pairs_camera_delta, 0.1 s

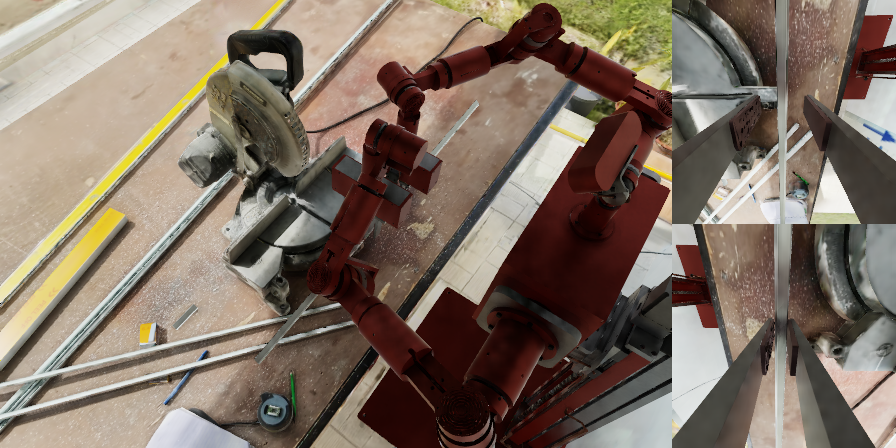R 141 -64 1231, 0 55 84, -80 -50 33, 12. L 69 5 1159, 0 53 85, 80 51 -32, 44. Camera 1139, 0 -54 -84

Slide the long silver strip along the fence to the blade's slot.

R: grip=-12 | L: position x=-1 y=+12 z=+18 rotation rx=-0.1 ry=+0.1 rz=+0.1 grip=-1
